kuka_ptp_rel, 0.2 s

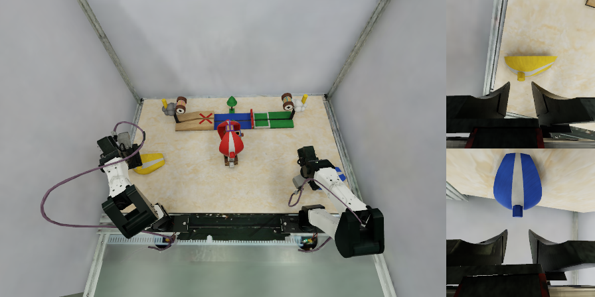R joints 6 60 33 -51 38 -109, 199 -420 115, 22 -60 -77, 94 35 -1, 49. L joints 36 72 50 -36 12 17, 253 461 115, 55 14 -82, 26 -97 1, 50. Camera -156 12 972, 49 4 -87, 1 -100 -4

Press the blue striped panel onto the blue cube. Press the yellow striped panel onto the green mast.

R: PTP_REL {A1 0.14, A2 1.16, A3 -3.17, A4 4.29, A5 0.21, A6 -0.01}
R: GRIP(47.7)
L: PTP_REL {A1 -0.02, A2 0.91, A3 -2.95, A4 3.93, A5 0.20, A6 0.32}
L: GRIP(49.5)
